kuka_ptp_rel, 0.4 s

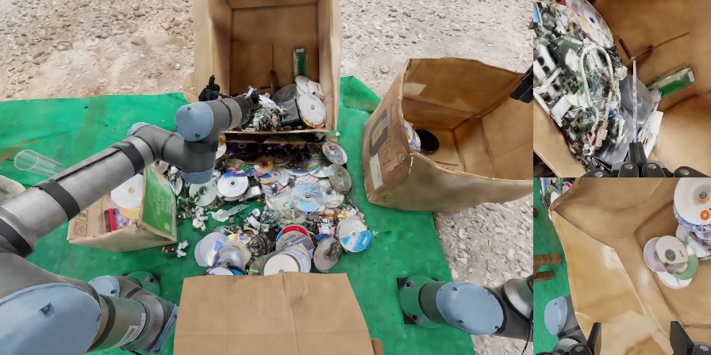R joints -96 -115 -43 -145 106 -67, 481 -589 421, -49 33 -81, 66 -46 -59, 62. L joints -112 -98 -112 -9 83 -84, 560 70 291, 67 -40 -63, 53 -34 78, 2. Camera 58 28 889, 39 2 -92, 2 -100 -1

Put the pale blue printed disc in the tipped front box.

R: GRIP(62.1)
L: PTP_REL {A1 -0.05, A2 -3.64, A3 0.51, A4 3.15, A5 0.51, A6 -0.50}
L: GRIP(29.5)
